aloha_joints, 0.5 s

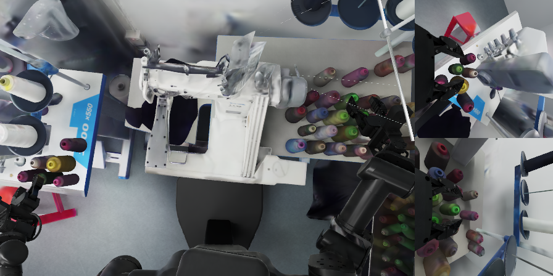R joints -1 -23 -30 -104 -3 53 35, 502 -518 274, 81 0 -59, 0 -100 0, 66. L joints 73 43 59 -104 86 27 14, 180 727 271, 50 43 -75, 65 -76 -1, 67. Camera 296 3 1202, 7 5 -100, 1 -100 -5
[1.280, 0.754, 1.029, -1.822, 1.493, 0.476, 0.239, 0.63, -0.016, -0.397, -0.516, -1.821, -0.050, 0.922, 0.606, 0.63]

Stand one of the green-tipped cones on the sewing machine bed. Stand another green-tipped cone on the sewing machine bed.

[1.145, 0.823, 0.820, -1.668, 1.428, 0.365, 0.204, 0.63, -0.067, -0.382, -0.463, -1.577, -0.032, 0.714, 0.579, 0.63]
